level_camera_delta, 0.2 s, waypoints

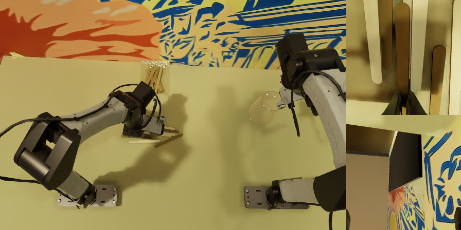R 404 633 282, 77 62 12, -16 1 99, 98. L -155 867 240, 0 100 0, -13 0 -99, 8. Camera 880, -3 95 32, 100 3 0

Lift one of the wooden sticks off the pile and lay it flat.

R500499500501500500501 L499488508499498502498
